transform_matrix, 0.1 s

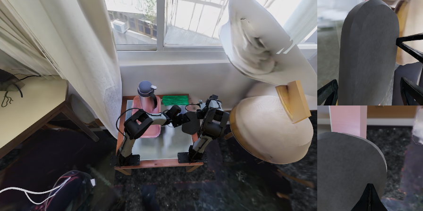R 287 -323 39, 15 21 -97, 3 -98 -21, 0. L 252 -208 42, 10 -75 -66, -1 -66 75, 80. Camera -194 12 984, 54 -3 -84, -5 -100 0
right matrix: 0.988 0.031 0.150 0.287 -0.002 -0.977 0.215 -0.323 0.153 -0.213 -0.965 0.039; gripper: 0.000
left matrix: 0.995 -0.012 0.100 0.252 0.067 -0.663 -0.746 -0.208 0.075 0.748 -0.659 0.042; gripper: 0.080

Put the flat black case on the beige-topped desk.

right matrix: 0.985 0.019 0.169 0.291 -0.016 -0.979 0.201 -0.328 0.170 -0.201 -0.965 0.035
left matrix: 0.996 -0.005 0.091 0.250 0.067 -0.634 -0.771 -0.203 0.062 0.774 -0.631 0.045
